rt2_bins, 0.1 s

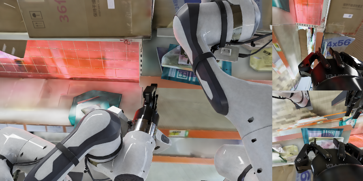R 285 -174 481, 15 -2 -99, 14 99 0, 74. L 213 -30 405, 97 -17 -18, 20 13 97, 43. Camera -336 -5 1086, 63 4 -78, 7 -100 0

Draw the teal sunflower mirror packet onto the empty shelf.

0 128 128 128 128 128 128 40 129 111 128 134 118 116 131
